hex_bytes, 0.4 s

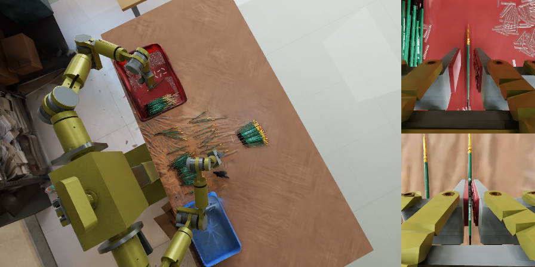R 110 1267 -32, 23 97 10, 41 0 -91, 4. L -319 1217 391, -17 98 -11, -57 -1 82, 16. Camera 1287, 0 100 8, 100 0 0

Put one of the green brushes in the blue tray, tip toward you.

84C8186F4800800800FFF8428036F57FF808800C78
